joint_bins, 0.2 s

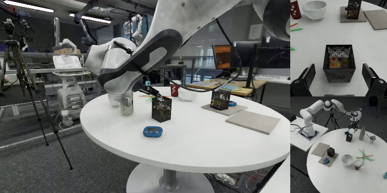R joints 67 67 -47 -67 -6 91 121, 594 244 131, 3 -85 -52, -100 -4 0, 87. Camera 71 625 300, 82 -51 -26, -53 -85 1

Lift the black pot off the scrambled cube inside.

128 129 128 123 128 133 129 255
